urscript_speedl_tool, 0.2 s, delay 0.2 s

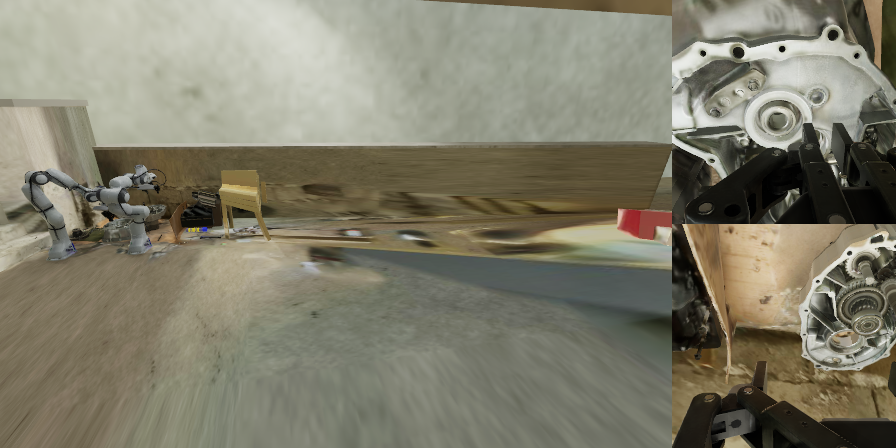R -1760 811 2895, -9 86 50, -98 1 -18, 88. L -2151 1044 2784, -5 99 12, -100 -5 -2, 17. Camera 1229, 0 36 93, 100 0 0

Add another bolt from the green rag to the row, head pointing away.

speedl(in_tool([0.000, 0.000, 0.000, 0.00, 0.00, 0.00]), a=5) # right
rq_move(0) # right
speedl(in_tool([-0.149, 0.219, 0.031, 0.06, 0.07, 0.17]), a=5) # left
rq_move(205) # left
